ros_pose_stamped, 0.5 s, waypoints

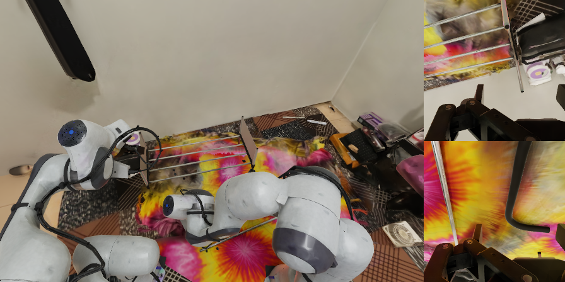R 255 -3 88, 28 -53 -80, 82 57 -8, 88. L 353 364 391, 48 1 -88, 0 100 1, 88. Camera -117 6 1064, 63 4 -77, 7 -100 0
right_pose: {position: {x: 0.2545, y: -0.0027, z: 0.0881}, orientation: {x: 0.430, y: 0.847, z: -0.180, w: 0.257}}
right_gripper: {position: 0.0884}
left_pose: {position: {x: 0.3526, y: 0.3635, z: 0.3907}, orientation: {x: 0.000, y: 0.968, z: 0.003, w: 0.249}}
left_gripper: {position: 0.0879}

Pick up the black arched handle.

right_pose: {position: {x: 0.2422, y: 0.0095, z: 0.0701}, orientation: {x: 0.449, y: 0.822, z: -0.168, w: 0.308}}
